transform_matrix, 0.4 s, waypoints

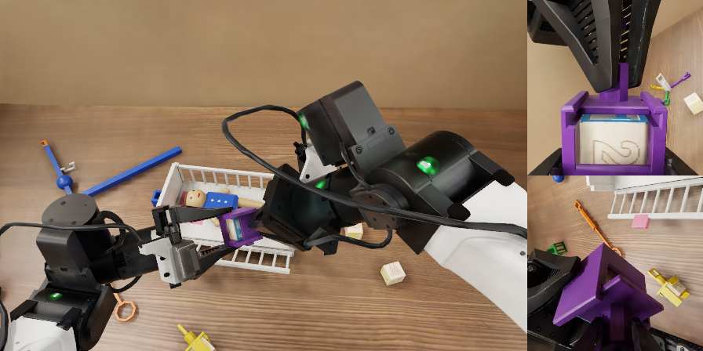R 253 26 274, 17 65 -74, -15 -72 -67, 16. L 261 73 247, 36 -93 -6, -74 -24 -63, 42. Camera 7 -5 703, 60 6 -80, 5 -100 -4
right matrix: 0.973 -0.150 0.174 0.253 -0.228 -0.724 0.651 0.026 0.029 -0.673 -0.739 0.274; gripper: 0.016
left matrix: -0.571 -0.739 0.357 0.261 -0.270 -0.241 -0.932 0.073 0.775 -0.629 -0.062 0.247; gripper: 0.042

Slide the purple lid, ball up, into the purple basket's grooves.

right matrix: 0.973 -0.151 0.172 0.250 -0.227 -0.733 0.641 0.031 0.029 -0.663 -0.748 0.275; gripper: 0.014
left matrix: -0.564 -0.746 0.353 0.260 -0.267 -0.240 -0.933 0.072 0.781 -0.621 -0.064 0.248; gripper: 0.030
